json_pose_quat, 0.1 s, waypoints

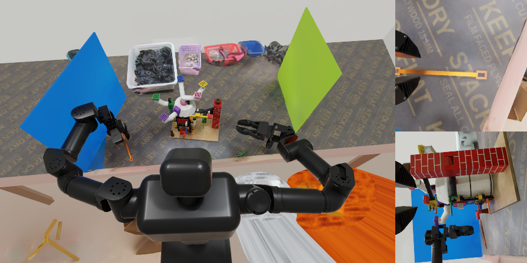R 409 -253 205, 37 92 -13, -92 38 8, 26. L 425 379 71, -1 -7 -100, -41 91 -6, 27. Camera -167 -34 1178, 49 0 -87, -3 -100 -1
{"right": {"position": [0.409, -0.253, 0.205], "rotation": [0.530, -0.397, 0.640, 0.391], "gripper": 0.026}, "left": {"position": [0.425, 0.379, 0.071], "rotation": [0.009, 0.208, -0.978, 0.031], "gripper": 0.027}}

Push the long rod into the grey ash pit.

{"right": {"position": [0.409, -0.253, 0.204], "rotation": [0.529, -0.395, 0.641, 0.391], "gripper": 0.027}, "left": {"position": [0.430, 0.384, 0.067], "rotation": [0.015, 0.203, -0.979, 0.021], "gripper": 0.026}}
